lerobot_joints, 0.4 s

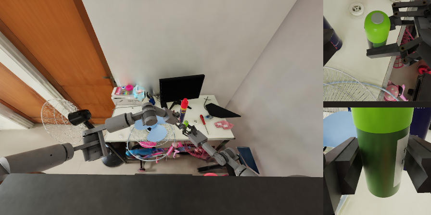R joints 91 -86 -103 -73 12 -1 0, 572 -171 141, 83 43 -34, 46 -89 0, 35. L joints 44 103 -39 -70 -27 58 -6, 550 -130 245, 24 -62 -75, -93 -37 0, 74. Torso joints 90. Base. Camera 106 2 929, 64 2 -76, 1 -100 -1
{"right_j1.pos": 91.2, "right_j2.pos": -86.4, "right_j3.pos": -103.1, "right_j4.pos": -72.5, "right_j5.pos": 11.8, "right_j6.pos": -1.2, "right_j7.pos": -0.1, "right_grip.pos": 48, "left_j1.pos": 44.4, "left_j2.pos": 102.6, "left_j3.pos": -39.3, "left_j4.pos": -69.7, "left_j5.pos": -27.0, "left_j6.pos": 57.6, "left_j7.pos": -6.2, "left_grip.pos": 100, "t1.pos": 89.9, "forward.pos": 0.0, "left.pos": 0.0, "turn_left.pos": 0.0}

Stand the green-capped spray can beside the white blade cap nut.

{"right_j1.pos": 91.2, "right_j2.pos": -86.4, "right_j3.pos": -103.1, "right_j4.pos": -72.5, "right_j5.pos": 11.8, "right_j6.pos": -1.2, "right_j7.pos": -0.1, "right_grip.pos": 0, "left_j1.pos": 46.4, "left_j2.pos": 92.9, "left_j3.pos": -39.5, "left_j4.pos": -88.2, "left_j5.pos": -29.0, "left_j6.pos": 67.0, "left_j7.pos": -10.5, "left_grip.pos": 100, "t1.pos": 89.9, "forward.pos": 0.0, "left.pos": 0.0, "turn_left.pos": 0.0}
